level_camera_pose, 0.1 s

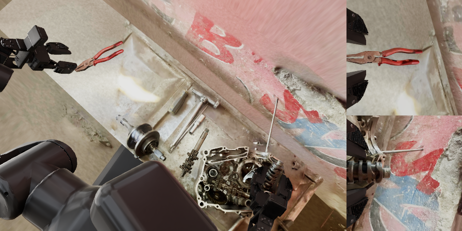R 355 895 -59, 47 52 72, 88 -17 -45, 53. L -390 911 365, 51 82 27, 46 0 -89, 45. Camera 1007, 0 99 16, 100 0 0
R589724235547552572588483455053 L403728341551582527546500411045

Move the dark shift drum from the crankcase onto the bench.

R589724235547552572588483455011 L403728341551582527546500411046
